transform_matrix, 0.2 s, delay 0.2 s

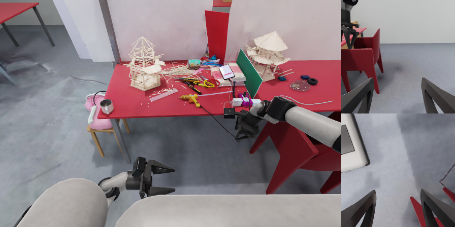R 504 -227 141, 7 25 -97, 97 -24 1, 54. L 280 59 197, 1 -100 -1, -100 -1 0, 59. Base. Camera 63 62 720, 70 0 -72, 0 -100 0
right matrix: 0.229 0.971 0.069 0.504 0.939 -0.239 0.249 -0.227 0.258 0.008 -0.966 0.141; gripper: 0.054
left matrix: 0.001 -1.000 0.007 0.280 -0.007 -0.007 -1.000 0.059 1.000 0.001 -0.007 0.197; gripper: 0.059
base: 0.000 0.000 0.000

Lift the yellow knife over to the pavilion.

right matrix: 0.229 0.971 0.070 0.504 0.938 -0.239 0.249 -0.227 0.259 0.009 -0.966 0.141; gripper: 0.055
left matrix: 0.002 -1.000 0.008 0.280 -0.008 -0.008 -1.000 0.059 1.000 0.002 -0.008 0.197; gripper: 0.060
base: 0.019 0.003 0.000
